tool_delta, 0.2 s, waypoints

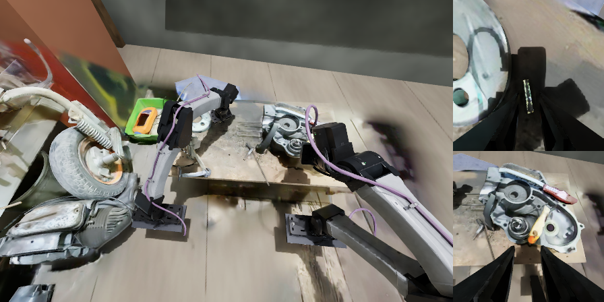R 267 530 292, 9 75 65, 99 -4 -10, 39. L -81 705 595, -19 91 37, 90 1 44, 29. Camera 720, -5 87 48, 100 5 0

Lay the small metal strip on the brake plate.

R485507498483509525499 L499499502501499501499
